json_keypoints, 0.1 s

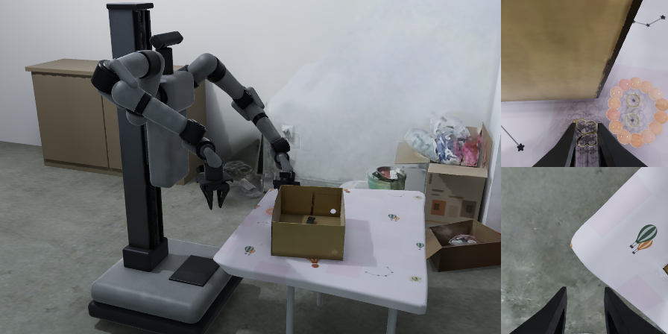R 310 -310 170, 1 0 -100, 71 71 1, 28. L 421 75 20, 11 -69 -71, -99 -16 1, 15. Camera 917 -1654 830, -32 88 -34, 94 34 0
{"right": {"points": [308.6, -309.9, 289.7, 293.5, -326.4, 169.4, 327.1, -292.7, 170.0]}, "left": {"points": [408.3, 158.0, 105.6, 404.0, 71.8, 20.4, 438.8, 77.6, 20.1]}}

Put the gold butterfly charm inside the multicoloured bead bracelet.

{"right": {"points": [308.6, -309.9, 289.8, 293.1, -326.9, 169.6, 327.6, -292.4, 170.1]}, "left": {"points": [414.9, 187.8, 121.9, 417.5, 105.3, 34.3, 437.3, 108.0, 34.5]}}
